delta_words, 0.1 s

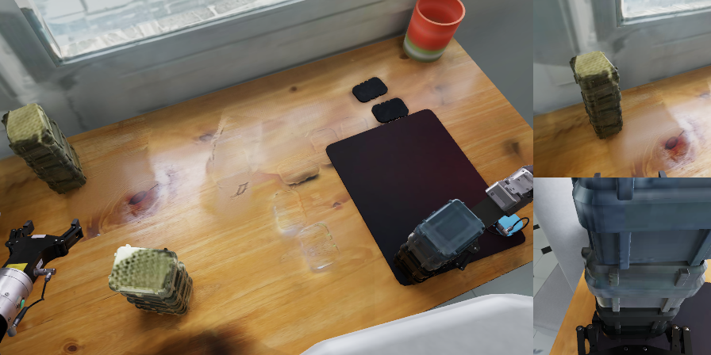R 319 776 257, -75 47 -46, -52 0 85, 71. L -361 675 261, -5 57 82, 100 1 5, 71. Camera 799, 0 88 47, 100 0 0

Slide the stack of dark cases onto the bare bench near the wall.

R left 7 up 1 near 4 ccw 1
